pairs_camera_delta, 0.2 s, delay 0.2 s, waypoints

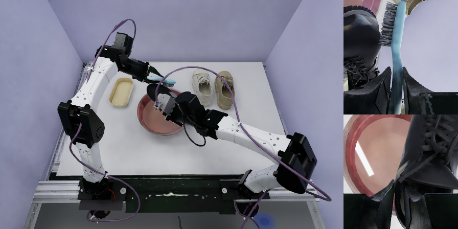R -2 -3 785, -62 -19 77, 43 -89 13, 11. L -46 -148 762, 74 17 65, 38 -90 -19, 17. Camera 849, 0 -50 -86

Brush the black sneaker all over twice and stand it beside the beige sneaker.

R: position x=+2 y=-14 z=-4 rotation rx=+8.4 ry=+2.1 rz=-7.0 grip=-11 | L: position x=+45 y=+36 z=-38 rotation rx=+9.0 ry=+6.4 rz=+12.7 grip=-17
